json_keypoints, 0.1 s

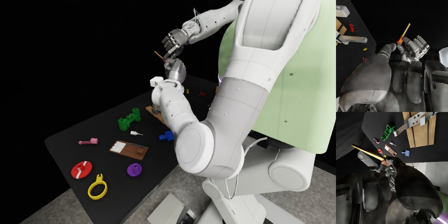R 455 13 329, 36 58 -73, 19 -81 -55, 13, tips -41 -85 194, -41 -105 195, -24 -79 96, -4 -83 91, 16 -88 80. L 403 41 319, 90 -43 9, -35 -57 74, 30, tips -44 75 197, -44 114 197, -25 76 99, -5 79 94, 14 82 85. Camera -67 610 564, 53 -62 -57, -76 -65 0
{"right": {"points": [412.2, -56.1, 417.2, 451.9, 26.9, 338.4, 458.2, -0.1, 320.0], "thumb": [-41.0, -85.0, 193.5], "index": [-40.9, -105.4, 194.6], "middle": [-23.9, -78.6, 96.1], "ring": [-4.3, -82.7, 90.7], "little": [16.3, -88.3, 79.6]}, "left": {"points": [294.8, 92.5, 307.7, 393.8, 26.5, 337.5, 411.3, 55.0, 300.3], "thumb": [-44.1, 75.5, 196.6], "index": [-44.3, 114.4, 197.2], "middle": [-24.8, 76.3, 99.4], "ring": [-4.8, 78.7, 94.2], "little": [14.1, 82.2, 84.5]}}

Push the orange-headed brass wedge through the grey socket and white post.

{"right": {"points": [412.0, -56.0, 416.9, 452.9, 21.6, 334.5, 456.7, 5.4, 323.4], "thumb": [-41.1, -84.8, 193.6], "index": [-41.0, -105.8, 194.8]}, "left": {"points": [305.0, 88.2, 309.4, 403.8, 22.2, 339.3, 421.4, 50.6, 302.3]}}
